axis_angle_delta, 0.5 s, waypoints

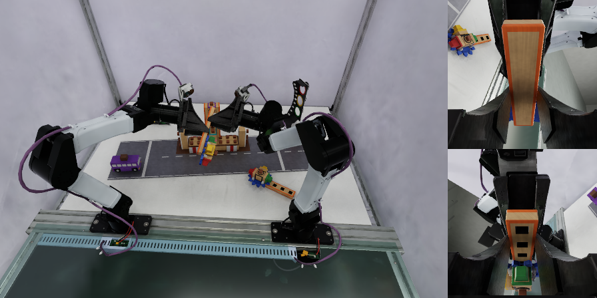R 228 3 298, 7 96 25, 51 18 -84, 31. L 194 22 280, 6 -98 -18, -52 -19 84, 31. Camera -459 -83 819, 72 5 -69, 6 -100 -1

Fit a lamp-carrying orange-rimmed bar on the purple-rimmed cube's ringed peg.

right position: 0.0 -0.1 0.1; rotation: 0.79 -0.61 0.02 0.7; gripper: 4.7
left position: 0.2 0.1 0.0; rotation: 0.08 -0.65 0.75 0.8; gripper: 0.0
